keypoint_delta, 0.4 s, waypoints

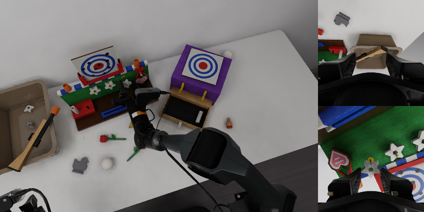R -116 652 362, -34 8 94, -87 -40 -28, 40. L -343 558 -34, -30 79 54, -89 -2 -45, 55. Camera 767, 0 92 39, 100 0 0

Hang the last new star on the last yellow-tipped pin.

R499501505494497498505502501 L500500500496500498504500502
